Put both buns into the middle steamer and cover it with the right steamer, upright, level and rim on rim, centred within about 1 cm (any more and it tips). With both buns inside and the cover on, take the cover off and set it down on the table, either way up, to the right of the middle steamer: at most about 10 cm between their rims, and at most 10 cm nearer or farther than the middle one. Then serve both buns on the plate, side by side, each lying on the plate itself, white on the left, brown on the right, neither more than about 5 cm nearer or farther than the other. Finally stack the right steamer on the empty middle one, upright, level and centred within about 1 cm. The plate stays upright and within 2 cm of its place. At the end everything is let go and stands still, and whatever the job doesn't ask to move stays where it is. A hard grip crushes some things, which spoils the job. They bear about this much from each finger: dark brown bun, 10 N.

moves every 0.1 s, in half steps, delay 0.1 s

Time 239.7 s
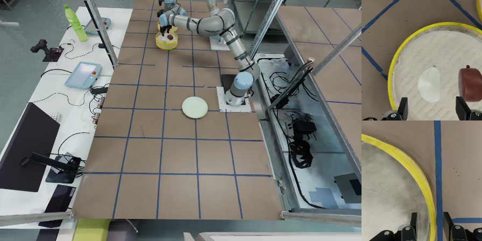C561 R474741710500600499500501600036 L471724607483597515568500573063

hold
L498522504500504500500
L496544508
L490570514500506500500
L486590516
L486590516
L486584516
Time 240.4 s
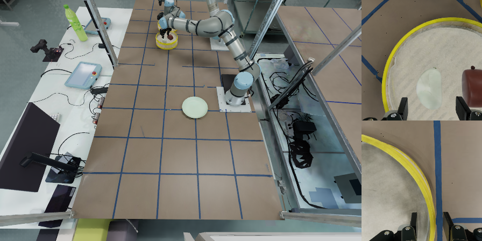C561 R474741710500600499500501600036 L470731608484598515570500572063

L488568514
L490556512
L492536508502502500473
L494522506502502500473
L496510504502500500473
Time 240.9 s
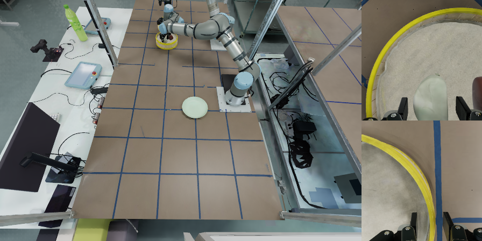C561 R474741710500600500500500600036 L468742610484598515570500571063

L496504502
L496500502500500502482
hold
L496480500
L498460500
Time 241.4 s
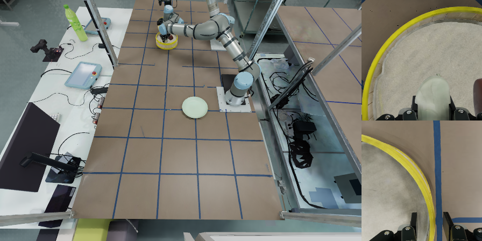C561 R474740710500600500500500600036 L468743610484597516570500571036

L500432500
L500406500
L500402500
L500410500
L500430500
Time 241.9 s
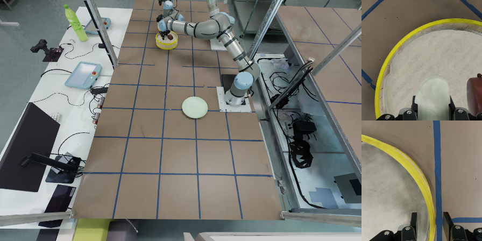C561 R474740710500600500500500600036 L468734610484597515570500571036

L500450502
L502466502
L502478502
L502484500
L502486500
